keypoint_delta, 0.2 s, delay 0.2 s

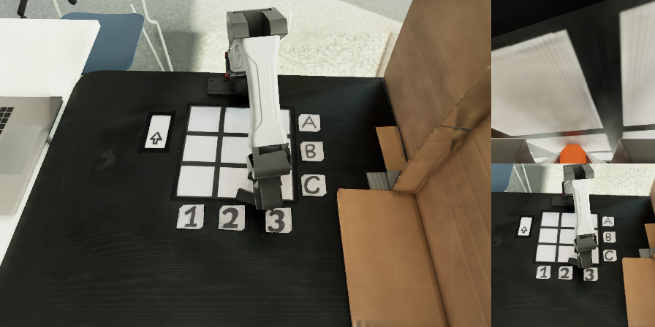R 85 679 445, 17 86 49, -94 0 33, 26. Camera 699, 1 86 51, 100 -1 0

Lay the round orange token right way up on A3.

R509460530456524461504524442
